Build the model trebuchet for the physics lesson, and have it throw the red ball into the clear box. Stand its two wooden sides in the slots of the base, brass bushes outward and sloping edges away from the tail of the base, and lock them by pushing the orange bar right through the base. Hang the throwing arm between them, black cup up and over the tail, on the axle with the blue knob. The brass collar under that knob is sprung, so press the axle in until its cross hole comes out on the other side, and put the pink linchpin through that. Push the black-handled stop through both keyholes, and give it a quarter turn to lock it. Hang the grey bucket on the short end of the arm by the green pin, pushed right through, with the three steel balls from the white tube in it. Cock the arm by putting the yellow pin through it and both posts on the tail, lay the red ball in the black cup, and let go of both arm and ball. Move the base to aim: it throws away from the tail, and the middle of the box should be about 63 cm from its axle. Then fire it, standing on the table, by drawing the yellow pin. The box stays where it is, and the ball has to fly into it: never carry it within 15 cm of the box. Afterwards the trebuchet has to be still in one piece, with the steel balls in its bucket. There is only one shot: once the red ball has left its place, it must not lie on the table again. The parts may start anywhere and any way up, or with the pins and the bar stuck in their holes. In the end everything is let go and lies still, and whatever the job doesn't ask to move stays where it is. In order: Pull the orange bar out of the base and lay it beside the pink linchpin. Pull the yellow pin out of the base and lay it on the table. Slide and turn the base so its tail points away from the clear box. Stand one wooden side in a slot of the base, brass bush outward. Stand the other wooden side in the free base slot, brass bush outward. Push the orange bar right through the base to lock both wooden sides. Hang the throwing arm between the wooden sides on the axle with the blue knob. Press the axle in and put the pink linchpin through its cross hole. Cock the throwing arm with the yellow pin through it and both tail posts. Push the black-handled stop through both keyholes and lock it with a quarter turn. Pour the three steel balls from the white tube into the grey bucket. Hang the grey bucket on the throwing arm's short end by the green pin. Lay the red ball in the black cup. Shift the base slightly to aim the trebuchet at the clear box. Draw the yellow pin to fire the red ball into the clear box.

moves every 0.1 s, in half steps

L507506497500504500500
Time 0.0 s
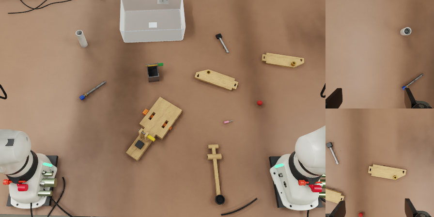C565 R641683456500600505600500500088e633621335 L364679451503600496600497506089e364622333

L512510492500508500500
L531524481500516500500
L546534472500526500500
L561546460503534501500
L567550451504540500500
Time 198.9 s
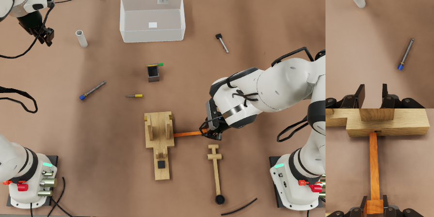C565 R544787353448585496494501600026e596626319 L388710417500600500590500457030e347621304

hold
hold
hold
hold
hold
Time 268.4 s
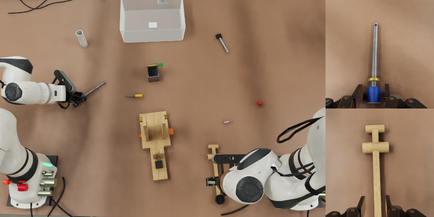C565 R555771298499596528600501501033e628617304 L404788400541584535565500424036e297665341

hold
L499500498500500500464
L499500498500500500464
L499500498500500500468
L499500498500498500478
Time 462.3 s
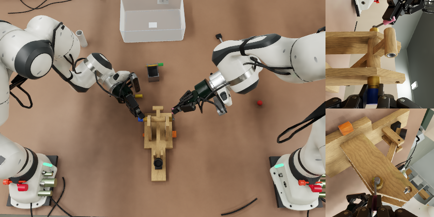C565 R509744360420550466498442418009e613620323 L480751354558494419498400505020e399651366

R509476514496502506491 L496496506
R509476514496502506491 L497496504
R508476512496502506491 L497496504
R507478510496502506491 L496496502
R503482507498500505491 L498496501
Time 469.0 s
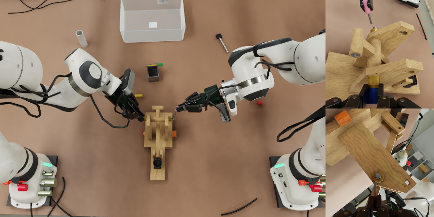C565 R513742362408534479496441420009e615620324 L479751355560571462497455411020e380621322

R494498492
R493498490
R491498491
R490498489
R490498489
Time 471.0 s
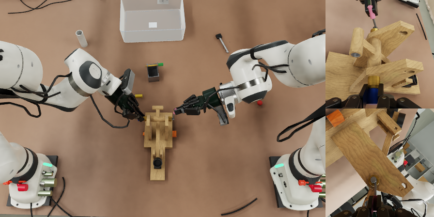C565 R511743359408531478499440420009e612620323 L479751355559571462497455411020e380621322

R504504505
R504504505
R504504503
R504502503
R504502503
R504502503
R504500505
R505496506501502497491
R508494507
R509492509
R509492509
R507492510
R506492508
R503494507
R503496505
R502498504
R502500504
R503502501
hold
R502504499
R502504499
R502504499
R502504499
R502504499
R502504499
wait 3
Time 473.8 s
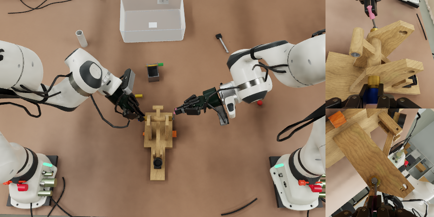C565 R512744359408532478498440420009e612620323 L479751355559571462497455411020e380621322

hold
hold
hold
L496502497
L497502499
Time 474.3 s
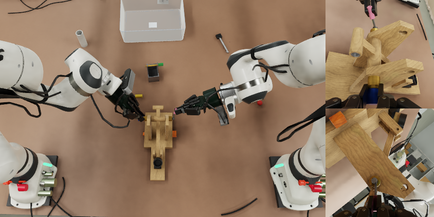C565 R512744359408532479497440420009e612620323 L479751355559571462497455411020e380621322

L497502499
L497502499
R503502501 L496502502500504500490
R505502502503500501491 L496502506500506500490
R507502501 L496502506513506499490
R510502502 L496502506523504498490
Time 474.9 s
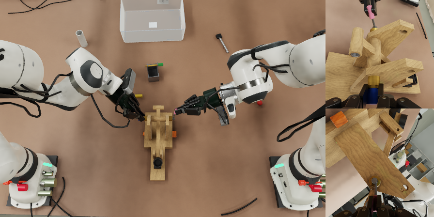C565 R512744359408532479498441419009e612620323 L480751355558572462496456410020e380621322

R510502502 L495502504530502499490
R510502502 L494502505537502498490
R508502503500500496491 L493502503519500498490
R506502504499496494491 L493502503501500497490
R504502505500494491491 L493502503485500496490
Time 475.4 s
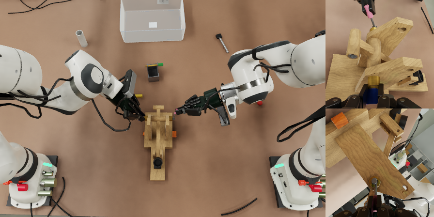C565 R513744359408533479497442419009e614620323 L480751355558575468495464407020e379621320

R504502505499492489491 L495502503477500498490
R500502504497488484491 L495500503463500497490
R495502504496484478491 L495500503455500499490
R491504504496482473491 L495502504471500498490
R488502503495482471491 L498502505488500499490
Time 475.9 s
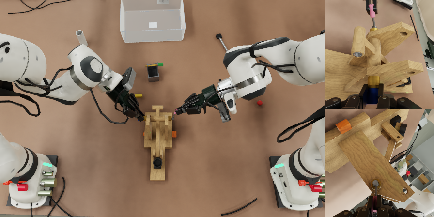C565 R513744359413542473497442418009e616619323 L479751355558567454495446416020e382622326

R486502502496482473491 L499500503511500499490
R484504499497482475491 L499500503526500499490
R483506497496484478491 L499500503535500499490
R480508496498486481491 L497502504539500497490
R480510496498490486491 L496500502523500498490
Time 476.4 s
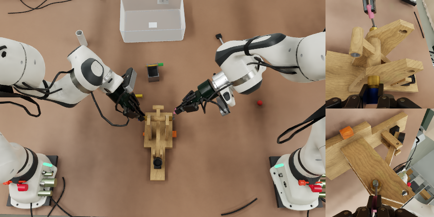C565 R512744359421551467497442419009e616619323 L479751355557571460495454411020e381622324

R482512495497494488491 L496500502505498497490
R482512495498494490491 L497500504
R484512494498494492491
R484512494498494492491
R484512494497494493491
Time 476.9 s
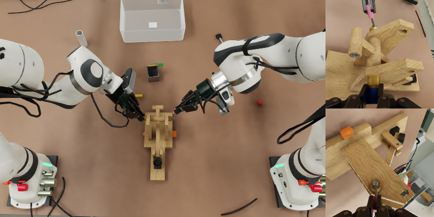C565 R512744359422552466497442419009e616619323 L479751355557572460495455411020e381621323

R486512493497496493491
R487512495497496495491
R489512494497496495491
R489512494497496495491
R489512494497496495491
R489512494497496495491
R489512494497496495491
R489512494499494494491
R489512494499494494491
R489512494497496495491
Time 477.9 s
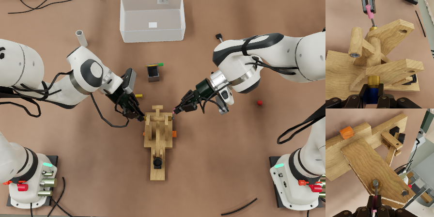C565 R511744360422553466497442419009e616619323 L479751355557572460495455411020e381621323

R489512494497496495491
R489512494497496495491
R489510496498496496491
R489506496498496496491
R490500502498496496491
R490494507498496496491
R491488513502496495491
R492482517504496494491
R496480520506496495491
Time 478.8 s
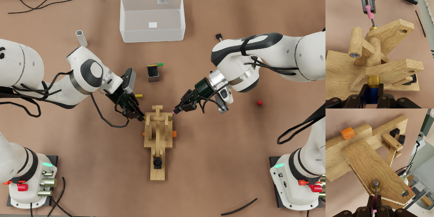C565 R511744360424555464497443418009e615619322 L479751355557572460495455411020e381621323

R497478521507498497491
R499478521
R499478521
R499478521
R499480521
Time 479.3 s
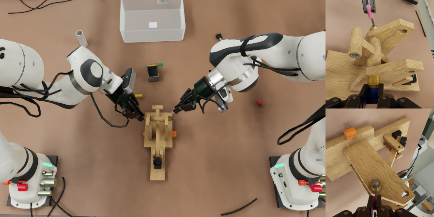C565 R511743360426557465498445416009e616619322 L479751355557572460495455411020e381621323

R499480521
R499482521
R499484507
R498486490 L500500504
R496490482496496502491 L500500504
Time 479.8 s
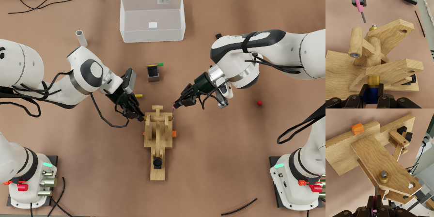C565 R511741365425558468495447415009e617619323 L479751355557572460495454411020e381621323

R496494482496496502491 L500500504
R497496484 L500500504
R498500486 L500500504
R500502487 L500500504
R500502491 L500500504
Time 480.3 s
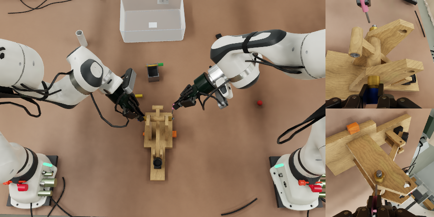C565 R511741363425557466497446416009e618619323 L479751355557572460495454411020e381621323

R502502495 L500500504
L500500504
L500500504
L500500504
L500500504488498497490
L499500503472498498490
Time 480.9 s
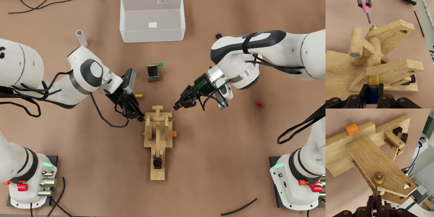C565 R511741362425557466497445416009e618619322 L479751355557571458495452412020e381622324

L500500504459498497490
L502500504453500498490
L504500505451500499490
L506500504451500499490
L506500504464500499490
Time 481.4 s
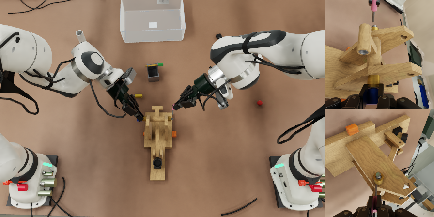C565 R511741362425557466497445416009e618619322 L478751354558556441496429430020e386625333

L506500504479500499490
L506500504493500499490
L504500505
L504500505
L504500505
L504500505
L504500505
L504500505
L504500505
L504500505
L504500505
L504500505
L504500505
L504500505
L504500505
L504500505
L504500505
L504500505
R510502498497504508491 L504500505
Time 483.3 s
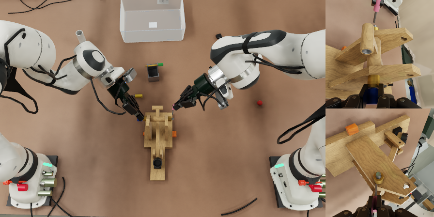C565 R511741362425557466497445416009e618619323 L479751354558552437496424435020e388627337

R517504494494506511491 L504500505
R517502494492508515491 L504500505
R510498498495508513491 L504500505
R503494501496506511490 L504500505
R496494502499504507490 L504500505
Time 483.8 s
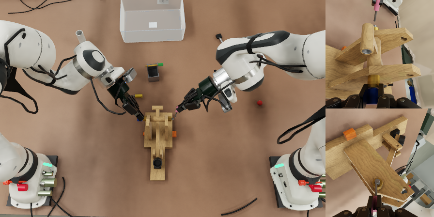C565 R514742361423553465498443418009e619619323 L479751354558552437496424435020e388627337

R492496502499504507490 L504500505
R490498502498504505490 L504500505
R490500502498504505491 L504500505
R488502503500504504491 L504500505
R486504504500504504490 L504500505
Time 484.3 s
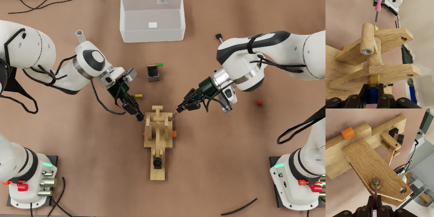C565 R514742360422552465498443418009e619619323 L479751354558552437496424435020e388627337

R486504502 L504500505
R484506503 L504500505
R485508501 L504500505
R487510500 L504500505
R487512501 L504500505
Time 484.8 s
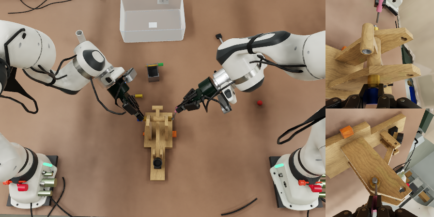C565 R513742360421551466498443418009e619619323 L479751354558552437496424435020e388627337

R489514501 L504500505
R489516501 L504500505
R489516501 L504500505
R489514501 L504500505
R488514503 L504500505
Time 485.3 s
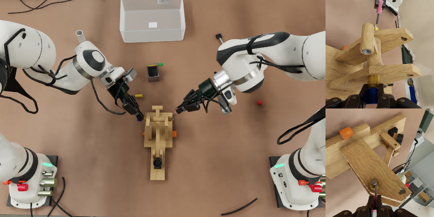C565 R513742359421551466498443418009e619619323 L479751354558552437496424435020e388627337

R488512503 L504500505
R489512505 L504500505
R489510505 L504500505
R491510504 L504500505
R492508506 L504500505
R494506505 L504500505
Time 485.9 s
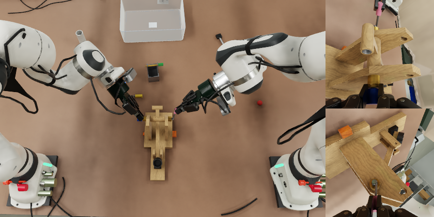C565 R512743359420550466498442418009e617619323 L478751354558552437496424435020e388627337

R496506506 L504500505
R500506504 L504500505
R504506503 L504500505
R504504500 L504500505
R506502499 L504500505
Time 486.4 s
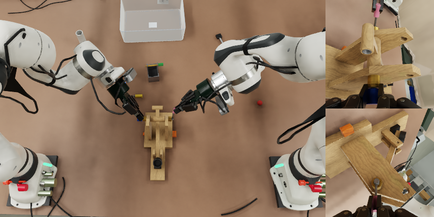C565 R511743360420550467498443418009e616619323 L479751354558552437497424435020e388626336

R506502499 L504500505
R506502499 L504500505
R506502499 L504500505
R506502499 L504500505
R506502499 L504500505
R505502497 L504500505
R505502497 L504500503
R505502497 L504500503
R508502498 L504500503
R510502498503502501491 L504500503
R512502497 L504500503514502498490
R514502498 L502502504527502496490
R514502498 L502502504534502497490
R514502496 L499502503540502496490
R510502498503500496491 L496502502522500496490
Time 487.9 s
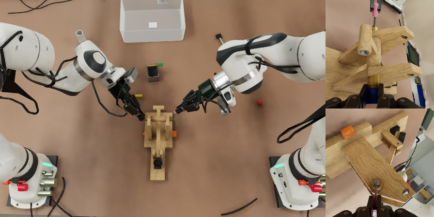C565 R513744360420550467498442418009e617619323 L480751355557557441496430429020e387626334

R505502497501498493491 L495502503505500496490
R504502498502496490491 L495500503489500496490
R504502498503494488491 L495500503479500497490
R497502499502490481491 L497500504465500496490
R494500501502486477491 L500500504456500496490
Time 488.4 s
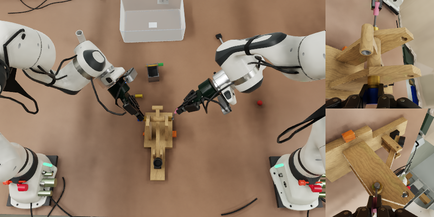C565 R514744359422552465498443418009e617619323 L479751354557553438497425434020e388626336

R487500501502484472491 L502500504470500497490
R482500500502482471491 L502500504488502497490
R476500496501482473491 L502500504513502499490
R469500495501484475491 L502500504529500500490
R465498496501488479491 L502500504537500498490
